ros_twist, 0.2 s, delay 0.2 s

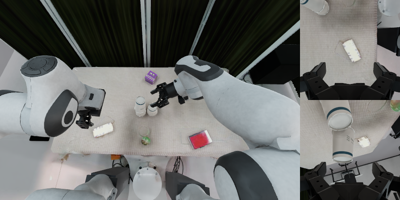R 476 19 185, -22 79 -57, -96 -7 27, 85. L 327 259 306, -1 1 -100, -100 0 1, 85. Camera 173 9 871, 40 3 -92, 10 -100 1

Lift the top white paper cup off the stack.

right_twist: {linear: {x: 0.001, y: 0.006, z: 0.004}, angular: {x: 0.04, y: 0.02, z: 0.04}}
right_gripper: {position: 0.085}
left_twist: {linear: {x: 0.000, y: 0.000, z: 0.000}, angular: {x: 0.00, y: 0.00, z: 0.00}}
left_gripper: {position: 0.085}
